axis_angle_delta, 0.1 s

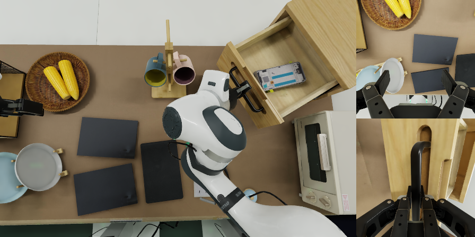R 654 -210 262, 38 -69 -61, 30 -53 79, 17. L 571 412 355, 3 0 -100, 0 -100 0, 88. Camera 468 28 873, 16 -4 -99, -2 -100 3

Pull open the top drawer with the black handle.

right position: -2.5 4.8 0.1; rotation: 0.90 0.41 -0.18 0.5; gripper: 0.0
